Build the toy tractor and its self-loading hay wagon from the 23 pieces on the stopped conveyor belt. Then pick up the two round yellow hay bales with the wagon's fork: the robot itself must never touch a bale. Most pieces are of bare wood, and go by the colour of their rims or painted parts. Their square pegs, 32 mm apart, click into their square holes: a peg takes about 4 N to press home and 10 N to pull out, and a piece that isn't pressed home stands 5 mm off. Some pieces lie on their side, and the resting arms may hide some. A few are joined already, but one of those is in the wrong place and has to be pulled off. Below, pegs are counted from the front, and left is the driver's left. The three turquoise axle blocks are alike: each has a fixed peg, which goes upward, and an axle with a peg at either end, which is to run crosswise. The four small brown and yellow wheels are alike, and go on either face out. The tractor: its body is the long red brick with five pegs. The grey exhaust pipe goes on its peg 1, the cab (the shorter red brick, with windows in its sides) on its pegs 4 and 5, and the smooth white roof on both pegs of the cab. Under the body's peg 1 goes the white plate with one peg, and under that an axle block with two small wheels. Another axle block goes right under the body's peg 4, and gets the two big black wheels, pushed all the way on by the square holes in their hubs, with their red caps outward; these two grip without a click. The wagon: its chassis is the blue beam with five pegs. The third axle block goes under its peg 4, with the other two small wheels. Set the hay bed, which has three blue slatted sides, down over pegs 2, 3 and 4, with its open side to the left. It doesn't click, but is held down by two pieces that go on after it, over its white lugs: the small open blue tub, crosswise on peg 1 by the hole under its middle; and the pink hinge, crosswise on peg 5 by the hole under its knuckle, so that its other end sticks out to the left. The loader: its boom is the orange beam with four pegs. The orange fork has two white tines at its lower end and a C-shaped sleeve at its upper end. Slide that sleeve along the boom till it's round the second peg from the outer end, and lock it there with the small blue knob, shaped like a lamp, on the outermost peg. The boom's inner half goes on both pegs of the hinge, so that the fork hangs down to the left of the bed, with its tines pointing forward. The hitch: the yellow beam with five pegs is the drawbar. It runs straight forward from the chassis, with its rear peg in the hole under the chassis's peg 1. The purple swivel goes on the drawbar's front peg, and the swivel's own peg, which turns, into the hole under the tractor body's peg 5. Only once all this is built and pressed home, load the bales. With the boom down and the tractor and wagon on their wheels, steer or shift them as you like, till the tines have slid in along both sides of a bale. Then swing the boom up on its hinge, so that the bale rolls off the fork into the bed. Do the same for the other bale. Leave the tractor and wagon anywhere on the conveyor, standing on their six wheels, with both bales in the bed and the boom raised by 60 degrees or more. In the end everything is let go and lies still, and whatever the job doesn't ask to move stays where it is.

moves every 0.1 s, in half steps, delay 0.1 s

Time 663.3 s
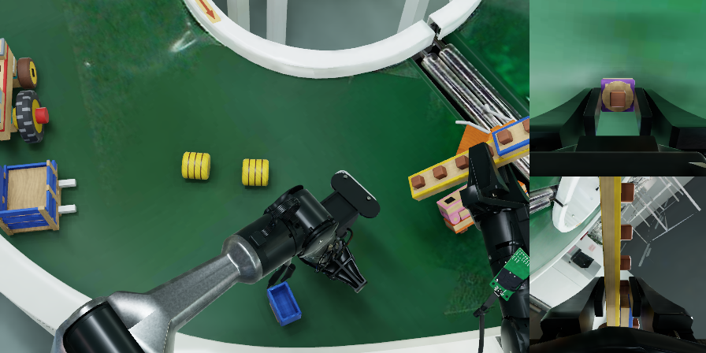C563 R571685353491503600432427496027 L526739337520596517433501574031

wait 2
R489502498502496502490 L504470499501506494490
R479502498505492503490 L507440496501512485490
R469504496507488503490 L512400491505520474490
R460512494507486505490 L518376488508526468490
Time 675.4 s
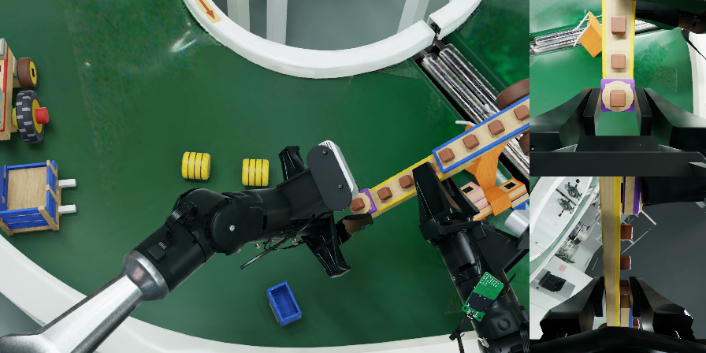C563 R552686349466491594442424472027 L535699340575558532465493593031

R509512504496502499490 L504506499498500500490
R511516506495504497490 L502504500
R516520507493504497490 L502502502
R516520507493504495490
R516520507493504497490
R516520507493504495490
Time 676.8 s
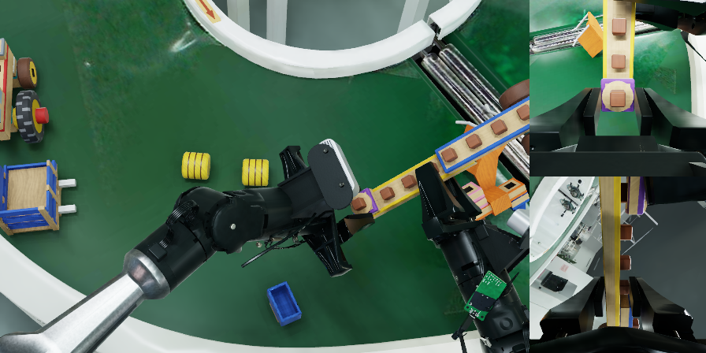C563 R553687349467492594442424473027 L535699340575558532465495593031

R507510503
R505508503
R504506501
R487494495502496502490 L502504500
R469482488507492503490 L504510499
R464472485509490504490 L505516497500502502490
R458462482511488506490 L505522495
R459460482512488508490 L505522495496502503490
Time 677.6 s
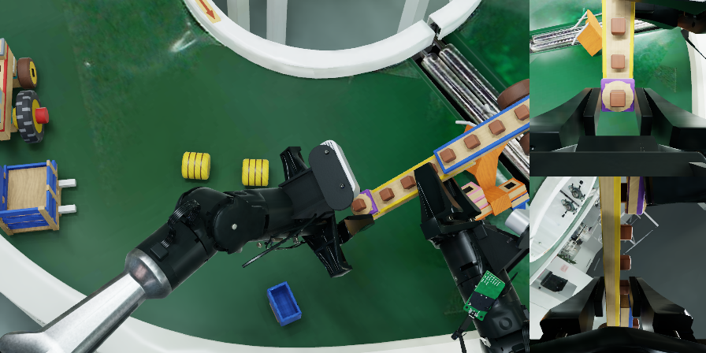C563 R553687349467493594440424473027 L535700340575559532465494593031

R459460482512488510490 L507520494493500504490
R464458483512488510490 L507518494497500505490
R466458483512488510490 L507518494499500506490
R466460483512488510490 L507518494498500502490
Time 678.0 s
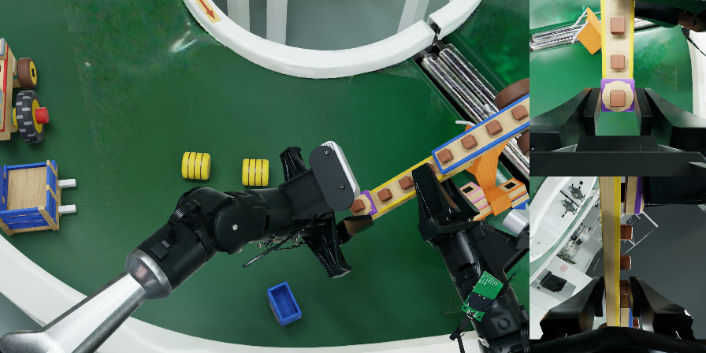C563 R552687349466493594440425473027 L535700340574560532465494593031

R466458483512488510490 L509520494496502501490
R475472487507492507490 L507510496498502498490
R482482491505494505490 L506502499499500496490
R489490494503496504490 L504498499
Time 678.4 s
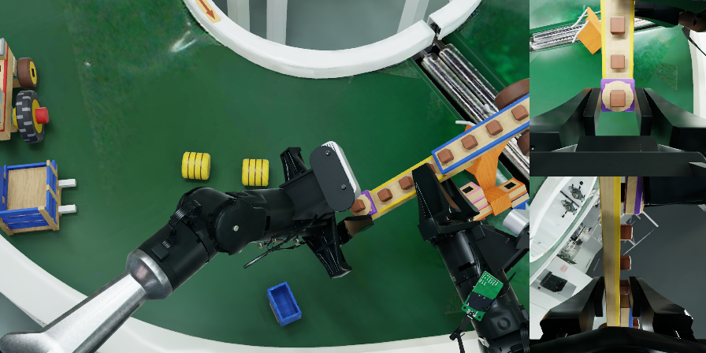C563 R552687349466493594440424473027 L535700340574560532465493593031

R491494496 L504496501
R491498498500498502490 L504492501501498496490
R495502497 L504490501
R498508498498498500490 L503486504501498494490
R502510500496500499490 L503484504503498493490
R504516501 L503482504503498493490
R504518501496502499490 L501480504503498493490
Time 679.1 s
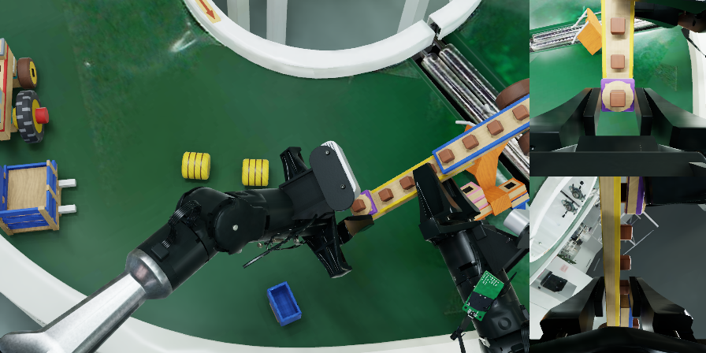C563 R553687349467493594440424473027 L535700340574559532465494593031

R502516502 L501482504503498493490
R502514502 L501482504503498495490
R500516500 L501482504503498495490
R500516500 L501482504503498493490
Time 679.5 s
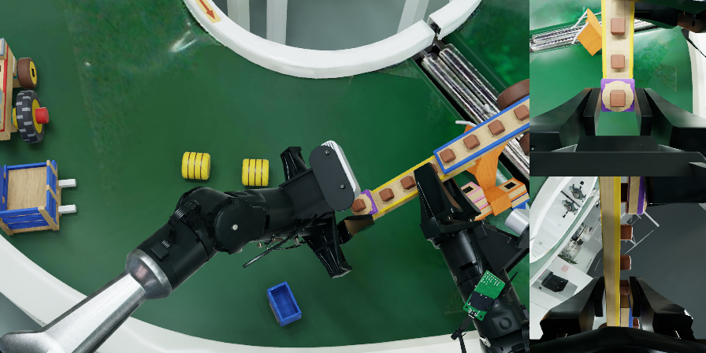C563 R553688349467493594441424473027 L535700340574559532465494593031

R500514500 L501482504503498493490
R500514500 L501484504503498495490
R500514500 L501486504
R498514500 L500486502
R498514500 L500488502
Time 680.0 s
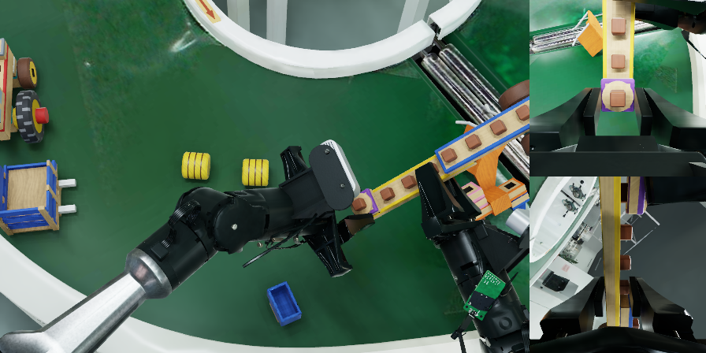C563 R553687349467493594441424474027 L536699340575558532465494593031

R500514500 L500488502
R498512500 L500488502
R498512500 L500490502
R498510500 L501490504
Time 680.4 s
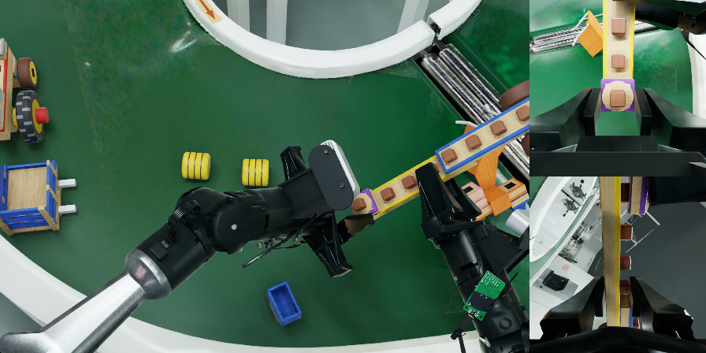C563 R553688349468493594441424474027 L535699340575558532465494593031

R498510500 L500490502
R498508500 L500492502
R498508500 L500492502
R498508500 L500492502
R498506498 L501494504
hold
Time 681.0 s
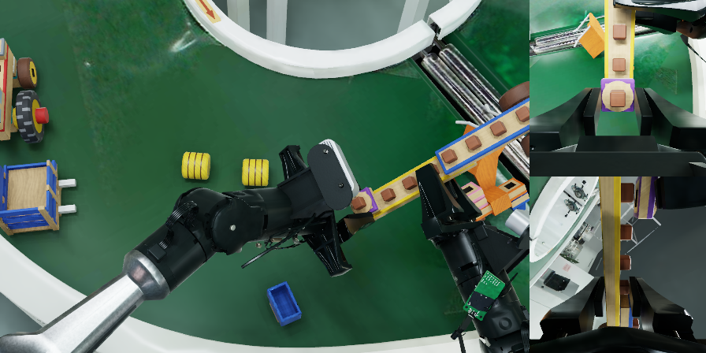C563 R554689349468494595441424475027 L535698340575558533464494593031

hold
hold
L500504498498500502490
L497508495497500505490
L495510495497500505490
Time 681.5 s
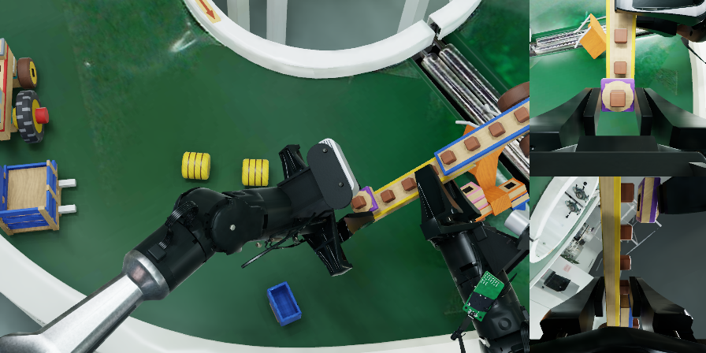C563 R554689349468494594440424475027 L535698340575557533464494593031

L496512493497502507490
L498510492499504504490
L498510492
L498508492
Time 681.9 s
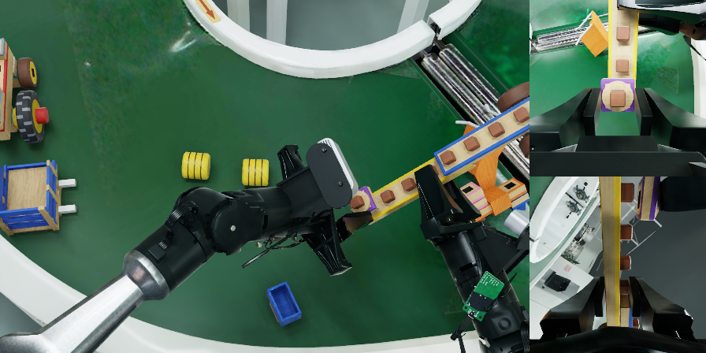C563 R554689349468494594440424475027 L535698340574558533463494593031

L500508492
L500508492
L498508492
L499506494
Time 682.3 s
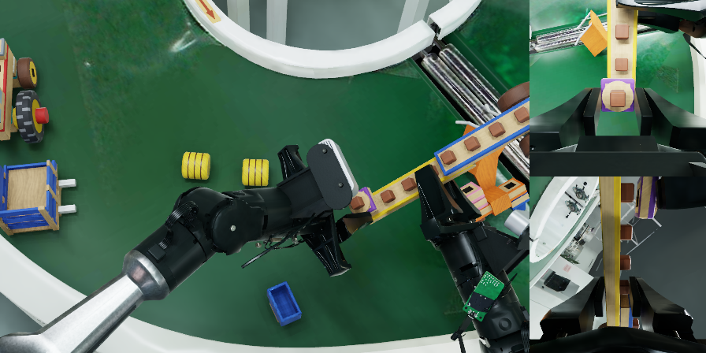C563 R554689349468494594440424475027 L535699340574559533464493593031

L499506496
L500504498
hold
hold
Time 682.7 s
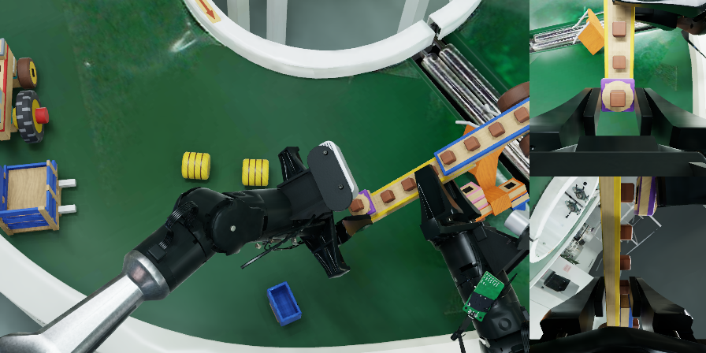C563 R554689349468494594440424475027 L535699339574559532465494593031

hold
L500502498498500500490
L499504496496500503490
L500504498
L502504500
L505504503
L505504505
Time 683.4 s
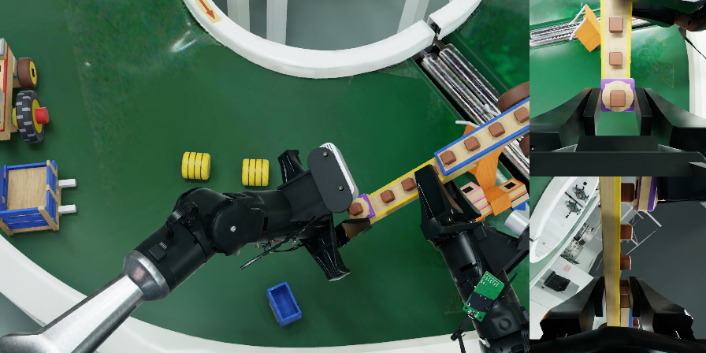C563 R554689349468494594440424475027 L535700338574560531465495594031

L504506507504500497490
L504508507507504496490
L504508509504504499490
L502504512498504502490
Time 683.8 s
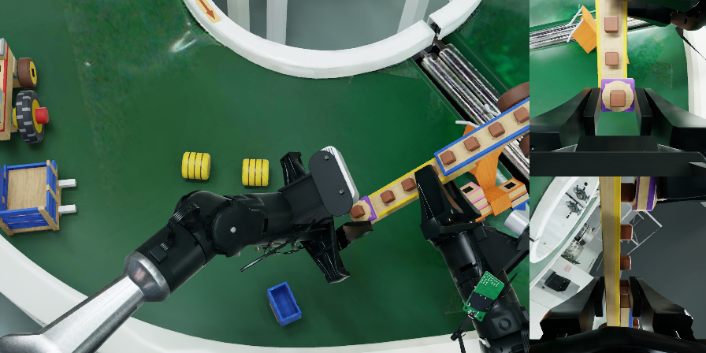C563 R554689349468495595440424475027 L535701338575559530467494594031

L502504512493494504490
L504504509489488504490
L504508507495486503490
L505510503501488504490
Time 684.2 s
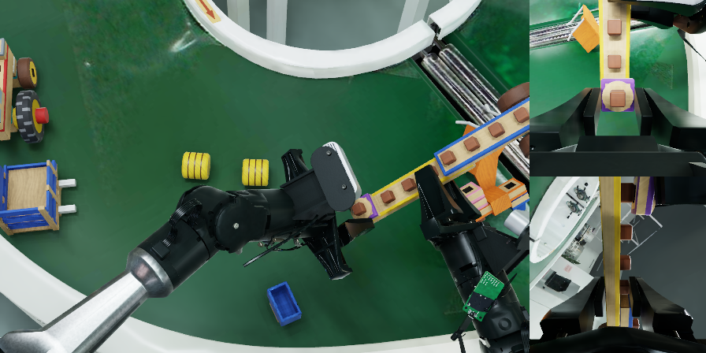C563 R554689349468495595440424476027 L536700339573561530465496594031

L502512502508498500490
L498514502512506498490
L499512506506506499490
R498496500 L502510510498502500490
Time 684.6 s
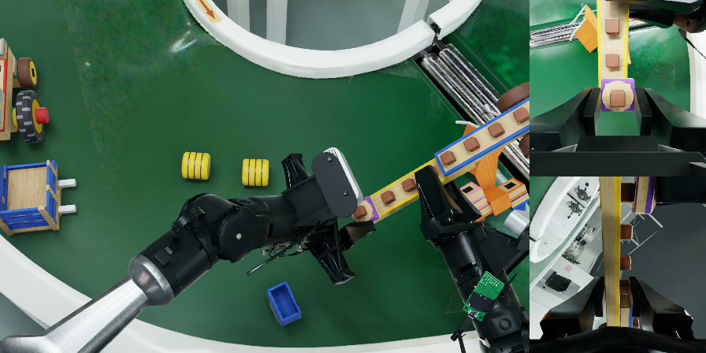C563 R554690349468495595440424476027 L536701338574560532465493593031

L502510510494498501490
L502510510495498503490
L502510510
L500512510
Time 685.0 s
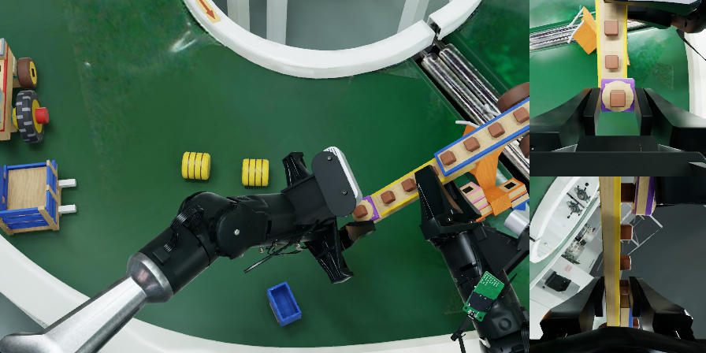C563 R554690349468495595440424476027 L536701338574559531466494594031

L500514508
L500514508
L500512508
L499510506
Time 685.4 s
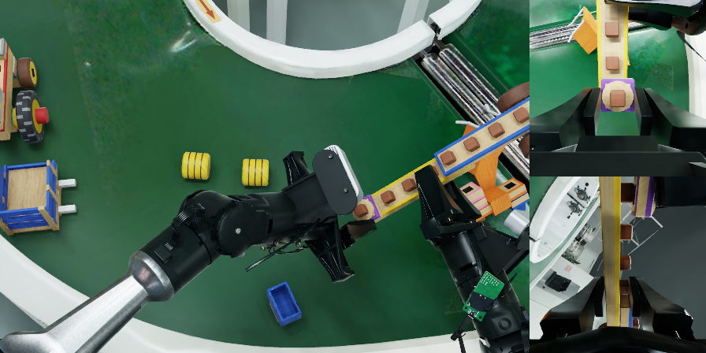C563 R554690349468495595440424476027 L536701338574560531465495594031

R500496500 L499508504
R500494498 L500508500
R500494498 L500506500
R500494498 L500506500
R500494498 L498506500
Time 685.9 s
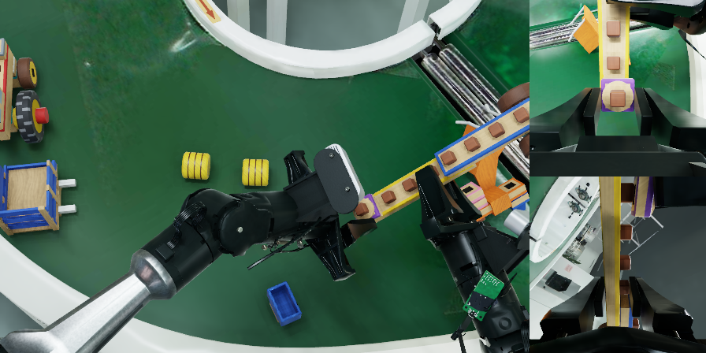C563 R554690349468496595439424476027 L536701339574560531465495594031

R500496498 L500504500
R500496498 L500504500
R500496500 L500504500
R500496500
R500496500
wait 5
L496500501498500500490
L492498502496500501490
L493498504494498499490
L495496503494498499490
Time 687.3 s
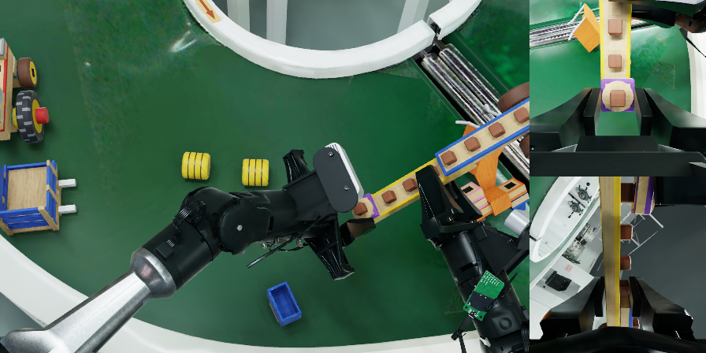C563 R554690350468495595439424476027 L536701339573561530465495594031

L496496501498500500490
L496498499502504502490
L500496498502502500490
L502496498
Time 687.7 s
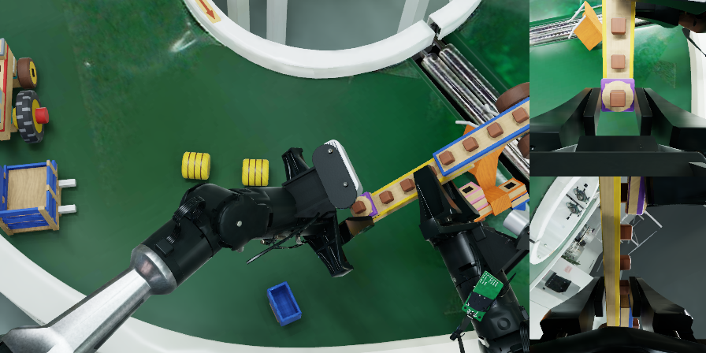C563 R553690349467495594441423475027 L536702340573562530465496594031

L502496500
L504498499
L502496500
L502496500
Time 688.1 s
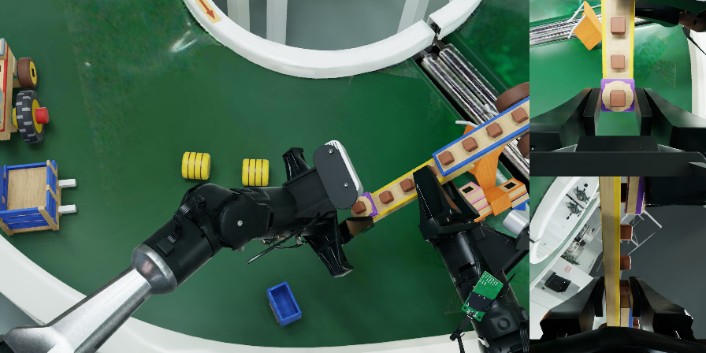C563 R553690349467495594440424475027 L536702340573562530466496594031

L502496500
L502496500
L500496500
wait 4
R493492497502498502490 L502502498496500501490
R487484495504496501490 L504506497495500503490
R482480491505494503490 L503508495495500505490
R480478492505494505490 L501510496493498506490
R478476490507492505490 L499514496493498506490
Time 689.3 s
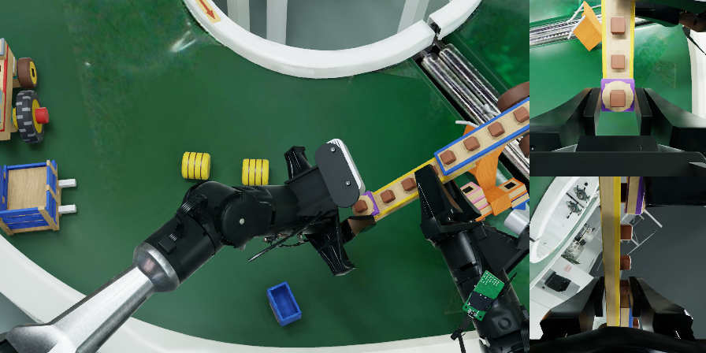C563 R554690349468495594440424475027 L536702340573562529466496594031

R473472489509492504490 L501518496493498506490
R471468488509490504490 L501520496493500506490
R469464486511490506490 L501522496493500506490
R469466486509490506490 L501522496491498506490
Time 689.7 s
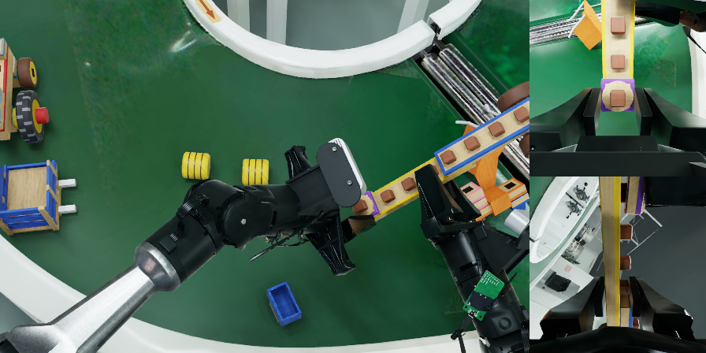C563 R554689349468495594440424475027 L536702340572563529466495594031

R469466486509490504490 L503520495488498509490
R469466486511490506490 L503522495489498508490
R469466486511490504490 L501522496493498506490
R468466484511490504490 L501522496495498503490
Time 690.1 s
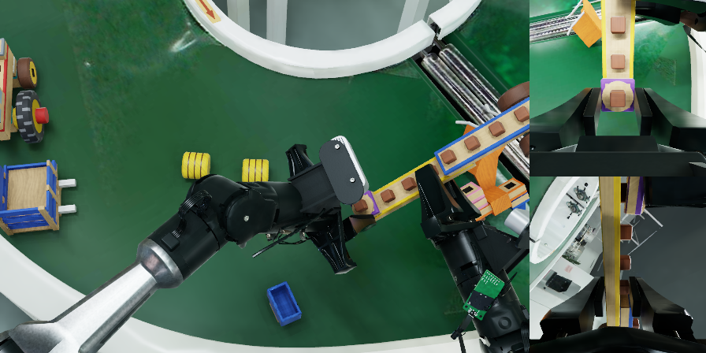C563 R554690350468495595441423476027 L536702340571565528466496594031

R469466486511490504490 L501522496495498503490
R470468486511490504490 L501522496495498503490
R470468486511490504490 L501522496495498503490
R470468486511490504490 L501522496495498503490
R470466486511490506490 L501520496495498503490
R470466486511490506490 L501522496495498503490
R470466486511490506490 L501522496495498503490
R470464486511490506490 L501524494496500503490
R472460485511490506490 L502526491
R470460484512490508490 L502528491496504501490
R470458484512490508490 L502528491496506501490
R470458484512490508490 L502528491498504500490
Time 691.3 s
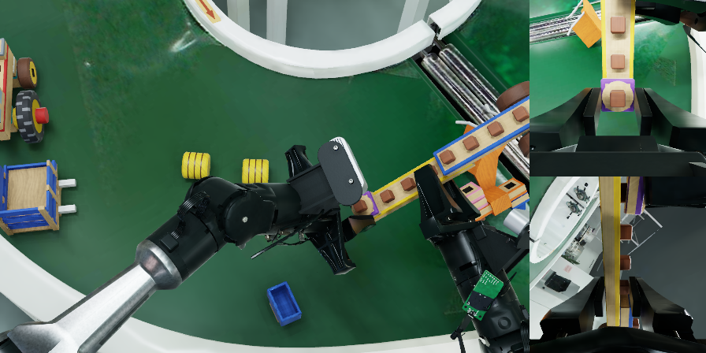C563 R554690349468495594440424475027 L536702340572564528466496594031

R470458484512490510490 L502528491500500502490
R470460486512490510490 L502528491500502502490
R472460485510490510490 L502526491498506502490
R472460485511490512490 L502526491497504505490
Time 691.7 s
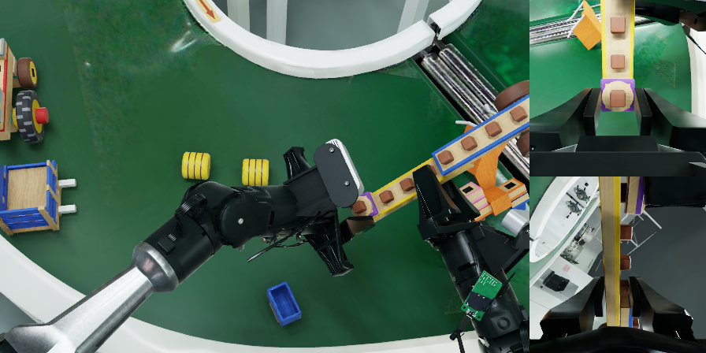C563 R553689349467495594439425475027 L536702340573562529466496594031

R472458485511490512490 L502526491495500507490
R472460485511490512490 L502526491496500509490
R472460485511490512490 L502526491497502507490
R472460485511490512490 L502526491497504507490
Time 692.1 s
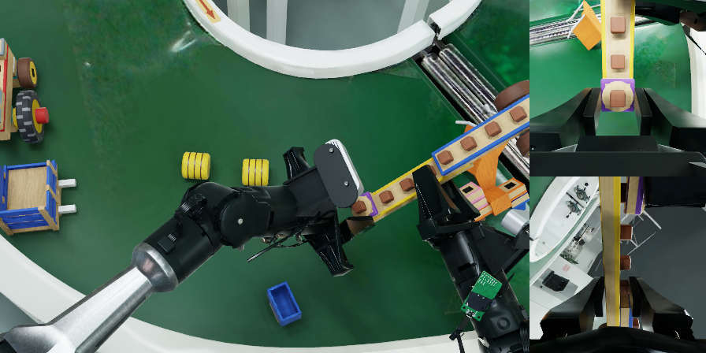C563 R553689349467495594438425475027 L536702340573562529466496594031

R472460485511490512490 L502526491497504507490
R472460485511490512490 L502526491497504507490
R472460485511490512490 L502526491497504507490
R472460485511490512490 L502526491497504507490
R472460485511490512490 L502526491497504507490
R472460485511490512490 L502526491497504505490
R472460485511490512490 L502526491497504507490
R475462487511490512490 L503524493496504503490
R475464487509490512490 L502524491498502500490
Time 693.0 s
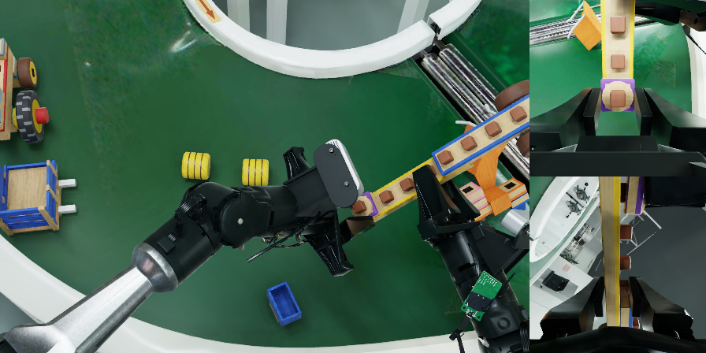C563 R553689349467495594438425475027 L536702340573562529466496594031

R475464487509490512490 L502524491498502498490
R475462487511490512490 L502524491497504496490
R475464487509490512490 L502524491500504498490
R477464488509490512490 L500524492502502500490
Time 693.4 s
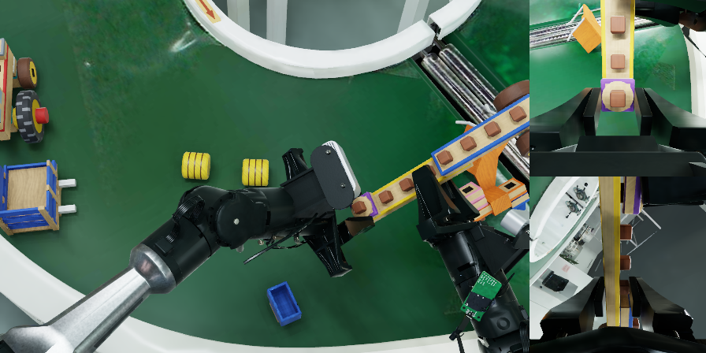C563 R553689349467495594439425474027 L536702340575559529466496594031

R480468490508492509490 L500522492
R481470490510494508490 L502524491497502505490
R483470489508494509490 L505524493495502505490
R483470489508494509490 L504524491495502505490
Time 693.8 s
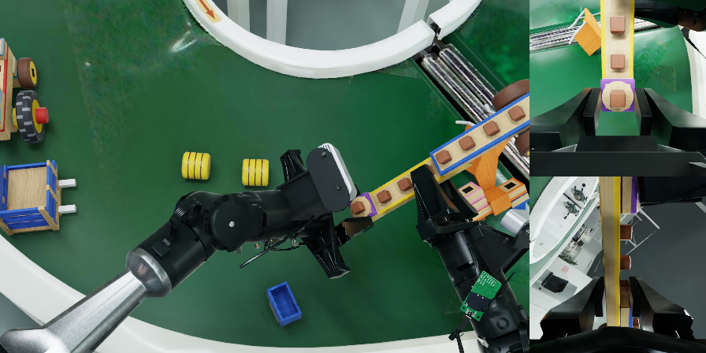C563 R552689349466494594440425474027 L536702340576557530466496594031

R483472489508494509490 L504524491495502505490
R483472489508494509490 L504524491495502505490
R483472489508494509490 L504524491495502505490
R483472489508494509490 L504524491495502505490
R483472489508494509490 L504524491495502505490
R483472489508494509490 L504524491495502505490
R491482494506496507490 L503518493
R497490496503498505490 L503514495496500503490
R502494498501500504490 L501510496498500502490
R502496498 L501510496
R504500499498500502490 L502508498
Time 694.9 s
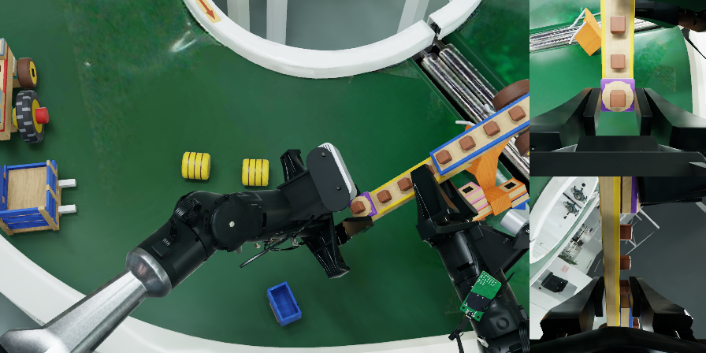C563 R552689349466494594440425474027 L536702340576557530466496594031

R508506500 L500504498500498500490
R511510502496502501490 L500502500
R513514503494504501490 L500498500
R517520505494506499490 L498496502500498500490
R517518505494506499490 L498496502
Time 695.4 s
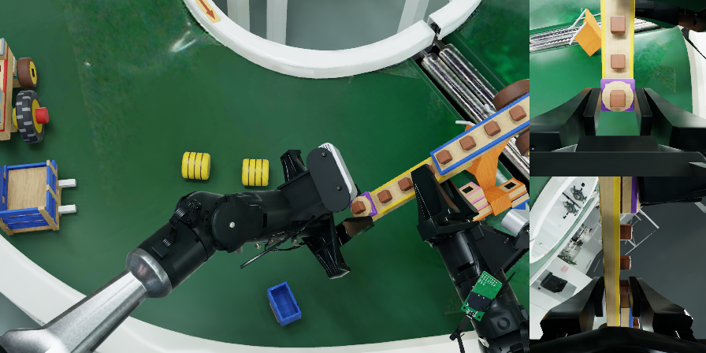C563 R552688349466494594440425473027 L536702340576557531466496594031

R515518505494504499490
R515518505494504499490
R517518505494506499490
R515518505494506499490
R515518505494504499490
R515518505494504499490
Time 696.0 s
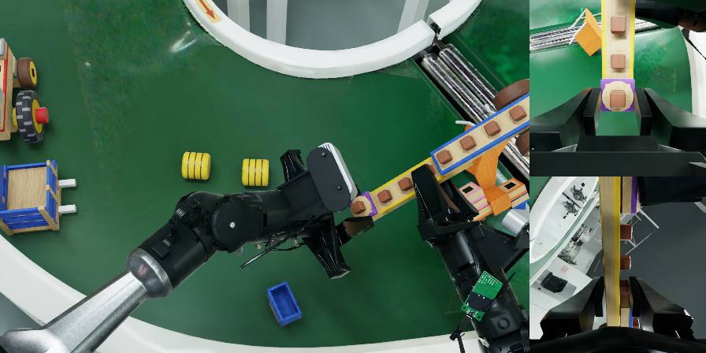C563 R552688349466494594440425473027 L536702340576557531465496594031

R513516503494504499490
R511516504494504499490
R509516504496504499490
R509514502
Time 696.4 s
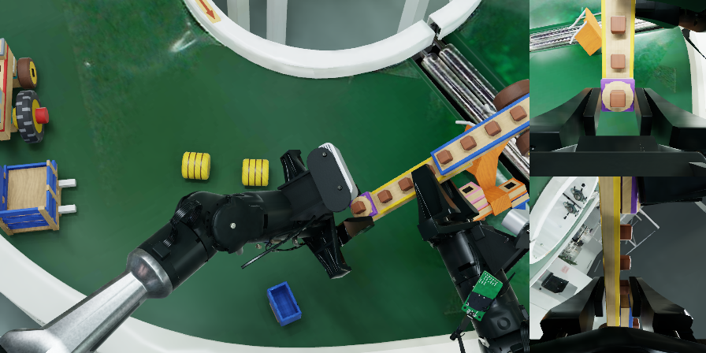C563 R553689349466494594440424474027 L536702340576557531465496594031

R509512502
R507512503
R507512503
R507512503
R504510501
R504508501
R504508501
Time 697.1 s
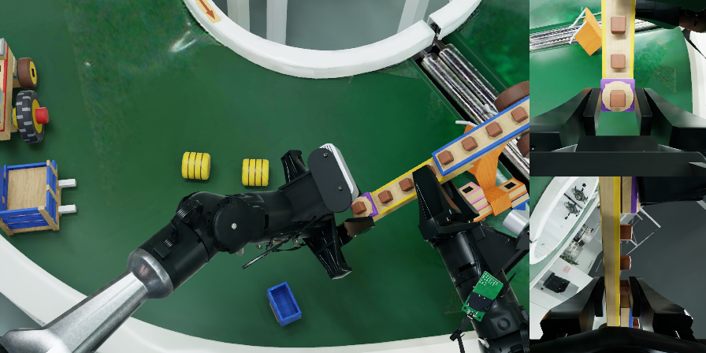C563 R553689349467494594441424474027 L536702340576558531465496594031

R504506501
R502506502 L500498498500500498522
R502506502 L500498498500500498522
R502506502 L500498498500500500517
R494506499 L500494500
R489506498499496494490 L500494500
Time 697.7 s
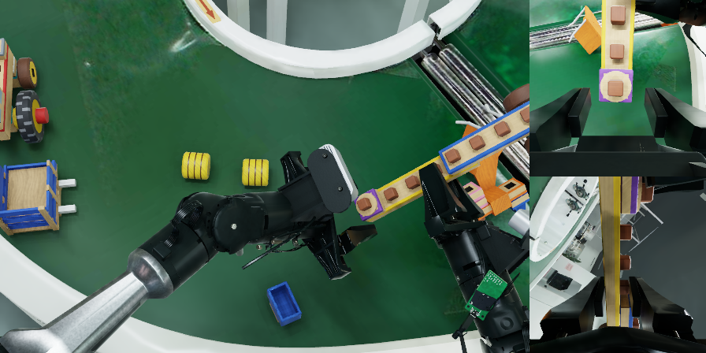C563 R555689350469494595441423476027 L536703340576558531465496594051

R489508498499496494490 L500494500
R491506498 L500494500
R494506499 L482482491
R496504501 L464470485
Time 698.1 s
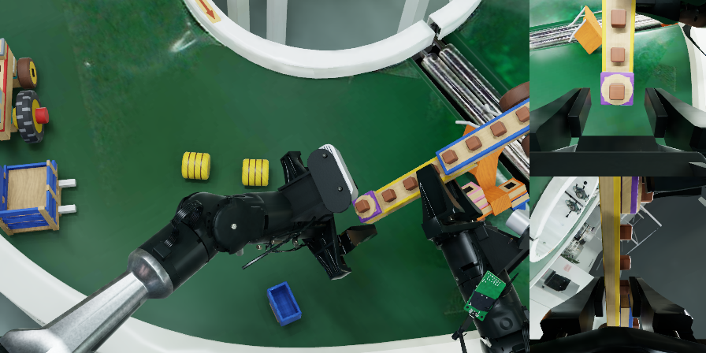C563 R554689349468494594440424475027 L536702340576558531465496594051

R496506499498498500490 L448474486494494499500
R492508500 L440486494486486503500
R484512499495494503490 L432512508473474506500
R477518499493492504490 L426530519463464510500
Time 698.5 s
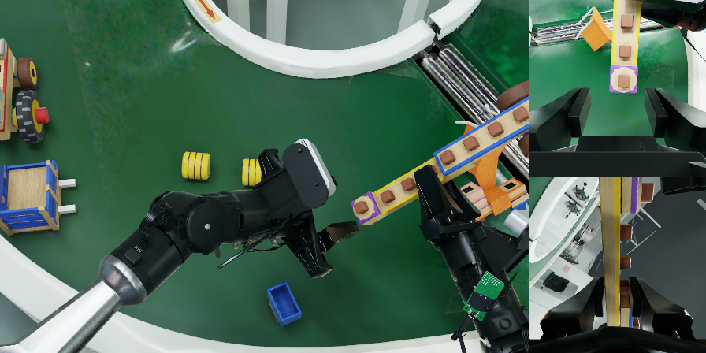C563 R553689349467494594440424474027 L528698339574559532460500592051

R471522498491488504490 L415540526459456510500
R467528497489488504490 L410542529457450511500
R465530497487486507490 L406540530461446510500
R463532497487486507490 L404540530463442510500
